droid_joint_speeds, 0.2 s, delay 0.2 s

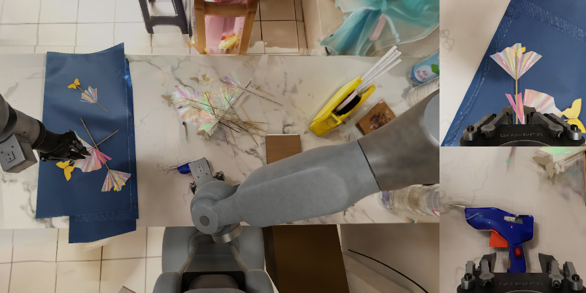R joints -160 -81 80 112 147 5 55, 297 22 28, 19 8 -98, 37 -93 -1, 60. L joints 121 35 -44 -101 0 -27 43, 361 363 109, -13 -7 -99, -53 85 0, 16. Camera 295 2 720, 15 -3 -99, 0 -100 3

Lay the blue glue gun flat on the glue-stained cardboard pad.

[-0.05, -0.03, -0.02, -0.08, -0.01, 0.02, -0.02, 0.81, 0.00, 0.00, 0.00, 0.00, 0.00, 0.00, 0.00, 0.84]
